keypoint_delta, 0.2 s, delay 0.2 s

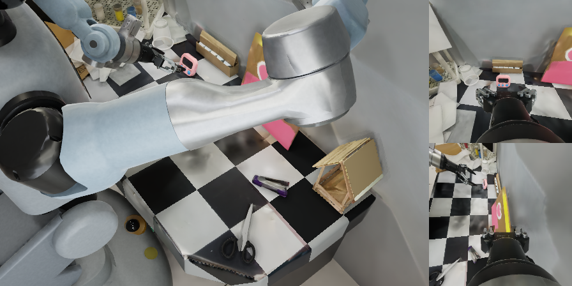R 204 705 796, -9 91 41, 85 -14 51, 60. L -116 854 1011, 56 64 52, 68 0 -73, 102. Camera 930, 1 78 63, 100 -1 0

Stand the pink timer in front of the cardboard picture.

R505471491504500503504497502 L500500500503500497497500503
